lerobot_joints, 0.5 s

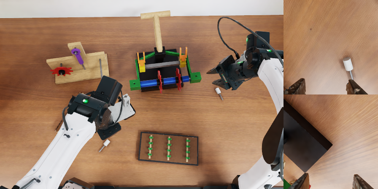R joints -7 108 81 -51 -32 46, 400 -202 114, 24 51 -83, -68 -52 -51, 38. L joints -22 77 59 -65 -3 36, 224 167 126, 13 1 -99, -84 -53 -11, 37. Camera 25 41 881, 37 2 -93, 0 -100 -2
{"right_j1.pos": -6.7, "right_j2.pos": 107.8, "right_j3.pos": 81.0, "right_j4.pos": -51.1, "right_j5.pos": -32.0, "right_j6.pos": 45.9, "right_grip.pos": 42, "left_j1.pos": -21.7, "left_j2.pos": 76.7, "left_j3.pos": 58.5, "left_j4.pos": -65.4, "left_j5.pos": -3.2, "left_j6.pos": 35.7, "left_grip.pos": 40}

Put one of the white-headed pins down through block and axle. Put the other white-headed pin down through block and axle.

{"right_j1.pos": -6.9, "right_j2.pos": 119.3, "right_j3.pos": 96.5, "right_j4.pos": -66.8, "right_j5.pos": -20.0, "right_j6.pos": 21.0, "right_grip.pos": 42, "left_j1.pos": -21.7, "left_j2.pos": 86.8, "left_j3.pos": 56.7, "left_j4.pos": -69.5, "left_j5.pos": -3.3, "left_j6.pos": 17.0, "left_grip.pos": 40}
